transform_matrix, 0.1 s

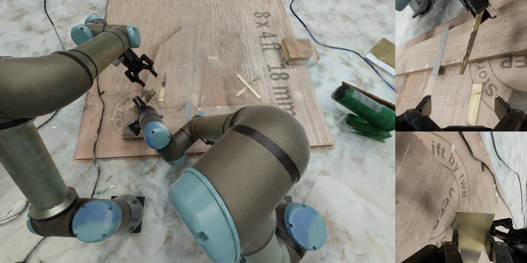R 450 258 119, 70 44 -57, 43 38 82, 36. L 594 242 95, -42 -62 -66, -20 78 -60, 87. Camera 73 0 775, 36 1 -93, 2 -100 -1
right matrix: -0.573 0.429 0.698 0.450 0.816 0.375 0.439 0.258 -0.074 0.822 -0.565 0.119; gripper: 0.036
left matrix: -0.883 -0.197 -0.425 0.594 0.122 0.778 -0.616 0.242 0.452 -0.596 -0.664 0.095; gripper: 0.087

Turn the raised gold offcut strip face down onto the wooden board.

right matrix: -0.644 0.368 0.671 0.439 0.732 0.551 0.401 0.257 -0.222 0.749 -0.624 0.111; gripper: 0.000
left matrix: -0.917 -0.137 -0.374 0.603 0.089 0.845 -0.528 0.236 0.388 -0.518 -0.763 0.086
